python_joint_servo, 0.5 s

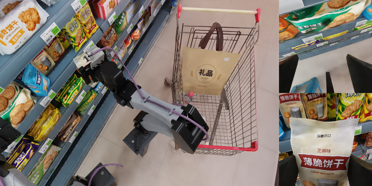R joints 6 47 25 18 5 1, 329 -159 112, 100 2 -7, 2 -100 -2, 74. L joints 16 59 74 -53 14 10, 271 225 181, 81 -1 -59, -1 -100 1, 87. Camera -125 2 744, 30 -31 -90, -72 -70 1
right.servo_j([0.103, 0.819, 0.441, 0.313, 0.083, 0.021])
right.gripper.move(0.074)
left.servo_j([0.286, 1.021, 1.290, -0.917, 0.240, 0.169])
left.gripper.move(0.087)

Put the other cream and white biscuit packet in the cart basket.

right.servo_j([-0.173, 0.575, 0.452, -0.042, 0.050, 0.010])
right.gripper.move(0.069)
